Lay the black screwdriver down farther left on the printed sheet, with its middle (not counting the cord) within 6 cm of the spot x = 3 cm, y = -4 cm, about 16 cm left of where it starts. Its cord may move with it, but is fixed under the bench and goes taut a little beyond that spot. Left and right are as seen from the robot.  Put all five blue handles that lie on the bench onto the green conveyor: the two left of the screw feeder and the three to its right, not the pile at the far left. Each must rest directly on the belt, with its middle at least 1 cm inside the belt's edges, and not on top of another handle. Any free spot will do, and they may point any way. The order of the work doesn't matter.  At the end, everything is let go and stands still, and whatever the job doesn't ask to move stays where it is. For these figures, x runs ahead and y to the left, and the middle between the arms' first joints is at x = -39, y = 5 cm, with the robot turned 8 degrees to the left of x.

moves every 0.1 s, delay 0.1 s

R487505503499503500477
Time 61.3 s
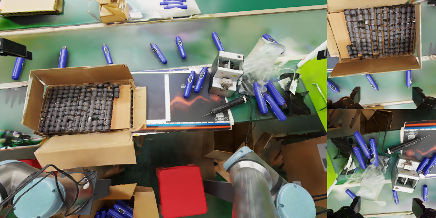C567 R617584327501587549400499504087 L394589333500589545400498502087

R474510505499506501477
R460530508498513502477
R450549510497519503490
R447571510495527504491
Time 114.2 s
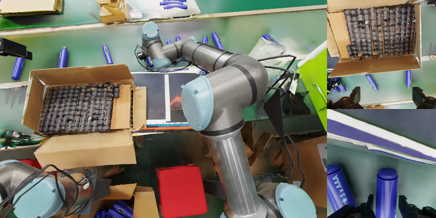C567 R479690419488593536405500469046 L394589333500589545400498502087

R524466460500509500506
R536453445501513500506
R551450433501519500506
R563449425501523500506
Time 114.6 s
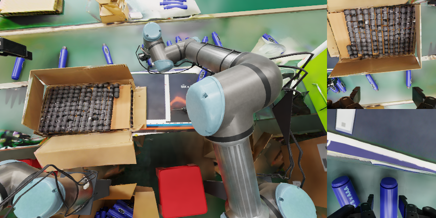C567 R484684411491593536403500475049 L394589333500589545400498502087

R572452421501527500500
R579455419501529500500
R585460419501531500500
R588464419501531500500
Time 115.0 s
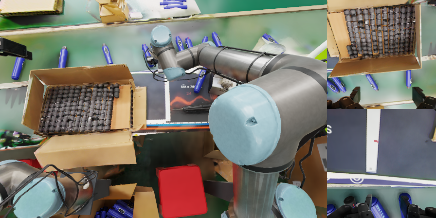C567 R500673393499593537400500496053 L394589333500589545400498502087

R591471420501531500500
R594477422501530500500
R594490427501528500500
R594502433501525500500
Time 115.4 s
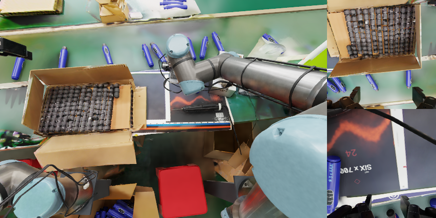C567 R521666373508593537402500521053 L394589333500589545400498502087

R580516450501520500500
R566527466501516500500
R544524480501511500500
R527517490501507500500
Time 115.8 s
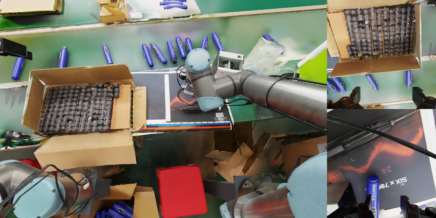C567 R541669360515592535408500539053 L394589333500589545400498502087

R514509495500504500500
R507504498
R503502499
hold
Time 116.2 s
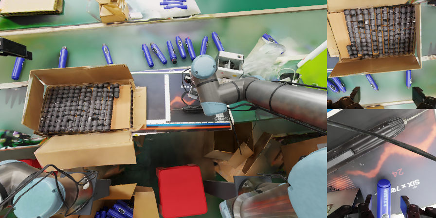C567 R546672358516592535410500543053 L394589333500589545400498502087

hold
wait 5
R501511504500497500500
R503522508499496500500
R505531511500496500500
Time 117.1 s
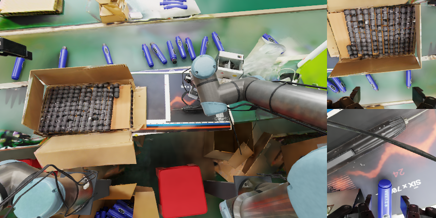C567 R546673359516592535410500543053 L394589333500589545400498502087

R507536512499497500500
R506535512
R506532511
R505527509
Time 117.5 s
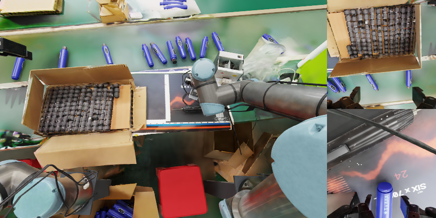C567 R547681361516593535408501540053 L394589333500589545400498502087

R504522508
R503515506
R502509504
R502505502
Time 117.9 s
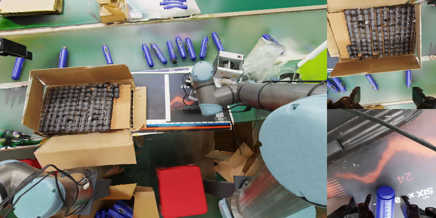C567 R548686363516593534408501540053 L394589333500589545400498502087

R501503501
hold
hold
hold
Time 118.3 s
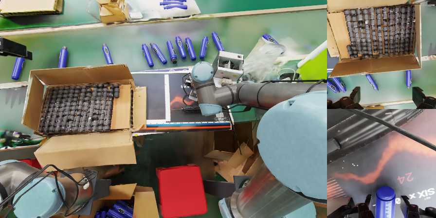C567 R548687364516593534408501540053 L394589333500589545400498502087

hold
hold
R500500499500500501460
R500499499500500500460
R500498499500500500460
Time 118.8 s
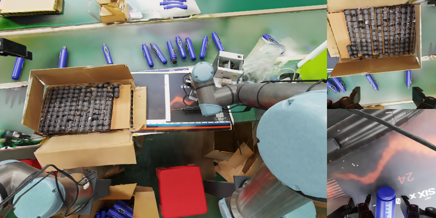C567 R548687364515593534408500540053 L394589333500589545400498502087

R500498499
R495493508500499500462
R491488517500499500468
R485480538501496500468
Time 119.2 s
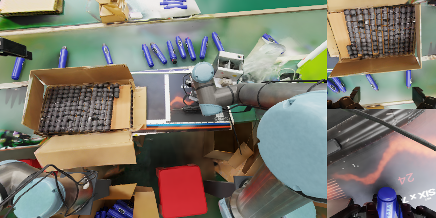C567 R548687364515593534408500540032 L394589333500589545400498502087

R481474555501493500468
R483472577500488500490
R486470593500484500490
R493472606500480500490
